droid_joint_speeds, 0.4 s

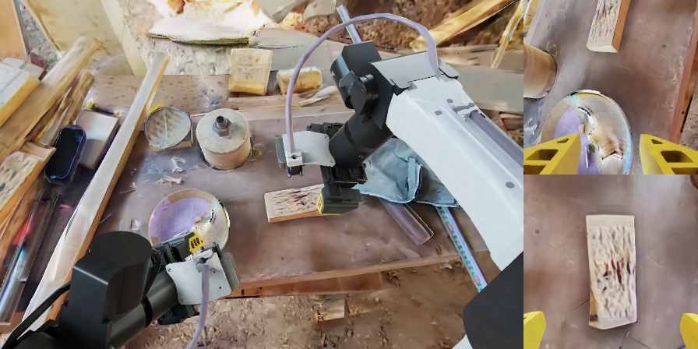R joints 13 110 92 -72 -20 -81, 339 -94 114, -8 33 -94, 100 8 -6, 87. L joints -25 46 32 -35 13 48, 209 95 130, 50 -47 -73, -86 -33 -39, 38. Camera 120 10 645, 40 -2 -92, -4 -100 0

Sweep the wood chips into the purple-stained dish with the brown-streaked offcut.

done
